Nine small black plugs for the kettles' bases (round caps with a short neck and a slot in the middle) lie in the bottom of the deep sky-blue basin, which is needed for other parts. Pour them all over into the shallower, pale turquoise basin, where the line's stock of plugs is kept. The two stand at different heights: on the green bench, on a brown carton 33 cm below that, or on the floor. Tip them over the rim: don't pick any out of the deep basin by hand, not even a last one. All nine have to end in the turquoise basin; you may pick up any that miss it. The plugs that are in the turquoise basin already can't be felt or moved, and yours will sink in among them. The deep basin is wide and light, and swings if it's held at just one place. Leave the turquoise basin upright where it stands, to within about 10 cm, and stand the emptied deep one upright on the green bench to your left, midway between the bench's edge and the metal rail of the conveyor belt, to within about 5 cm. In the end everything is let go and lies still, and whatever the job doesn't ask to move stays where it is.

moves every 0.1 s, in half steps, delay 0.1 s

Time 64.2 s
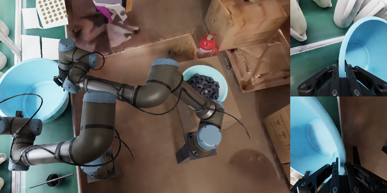C568 R383785371475591467596528506025 L330785323476592531510471595025

R504482507500500500521 L504482496500500500521
R509468511500500500509 L507468490499500501509
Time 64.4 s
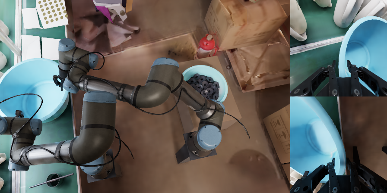C568 R383785372475591467596528506048 L330785323476592531510471595048

R515438522 L514438480
R521416528 L519420474
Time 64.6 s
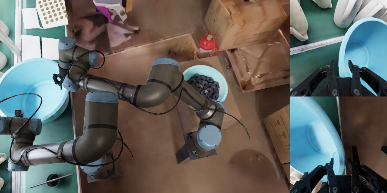C568 R385781373476591467596528506052 L332780321476592530510472595053

R525400535501500501535 L523404470500500500535
R526402533501500501535 L523404470500500500535
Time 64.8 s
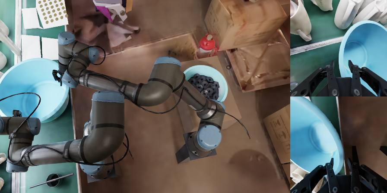C568 R386775376476591467596528506052 L333774319476592530510472595053

R521422525501500501535 L516424477500500500534
R515442519499500501523 L511444483501500501522
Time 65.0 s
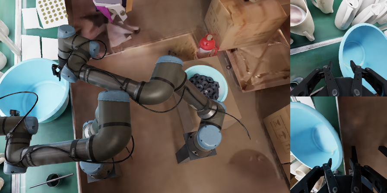C568 R388766378476591467596528506071 L335766316476592530510472595071

R506470508499500501510 L504474493501500501510
R502482504 L501486496
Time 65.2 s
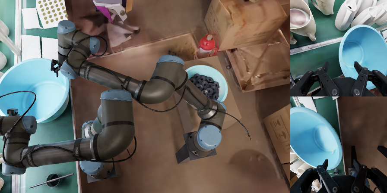C568 R390762380475591467596528506088 L336762315476592530511472595087

hold
hold
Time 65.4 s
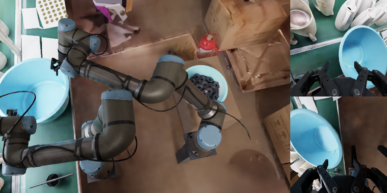C568 R390761380475591467596529506087 L336761315476592530511471595087

hold
hold
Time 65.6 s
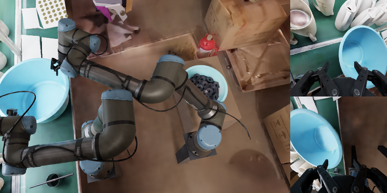C568 R390761380475591467596529506087 L336761315476592530511471595087

hold
hold
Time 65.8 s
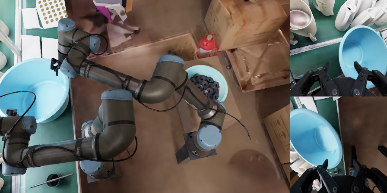C568 R390761380475591467596529506087 L336761315476592530511471595087

hold
hold
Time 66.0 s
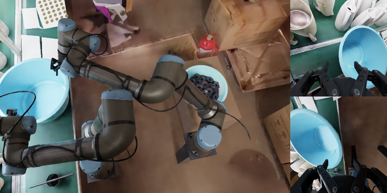C568 R390761380475591467596529506087 L336761315476592530511471595087

hold
hold
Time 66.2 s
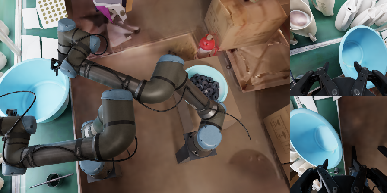C568 R390761380475591467596529506087 L336761315476592530511471595087

hold
hold
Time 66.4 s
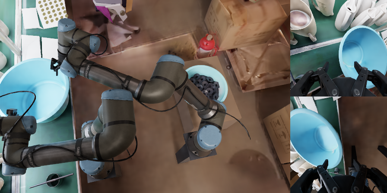C568 R390761380475591467596529506087 L336761315476592530511471595087

done
